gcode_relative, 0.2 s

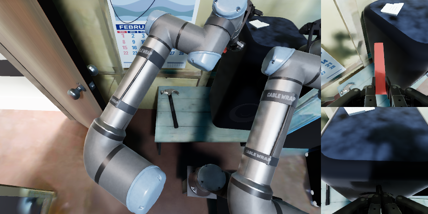R 393 -417 561, 51 2 -86, 5 -100 0, 0. L 437 -190 589, 47 -30 -83, -53 -85 0, 21. Camera -128 31 1078, 48 3 -88, 8 -100 2

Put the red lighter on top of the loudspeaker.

T1 G91 G1 X0.0 Y0.0 Z0.0 A0.0 B0.0 C0.0 S0.2
T2 G91 G1 X15.9 Y-20.4 Z23.9 A-0.1 B-0.3 C-2.6 S0.0
